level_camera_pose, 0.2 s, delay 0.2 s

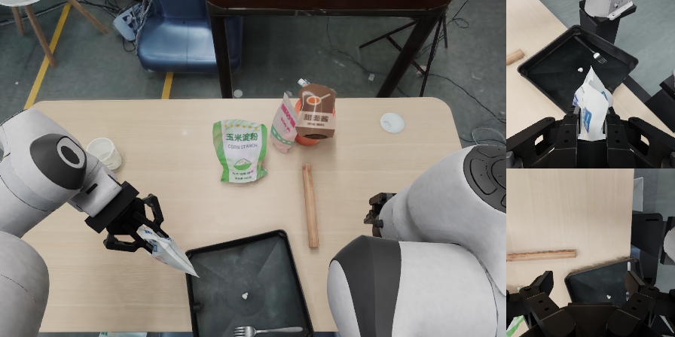R 202 562 91, 1 100 0, -4 0 -100, 85. L -207 664 120, 51 75 -42, -62 -3 -79, 21. Camera 882, -1 92 39, 100 1 0
R551641273501600500496500400085 L448666280551575458438497421021

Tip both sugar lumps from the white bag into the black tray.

L434672284516595474431492428021
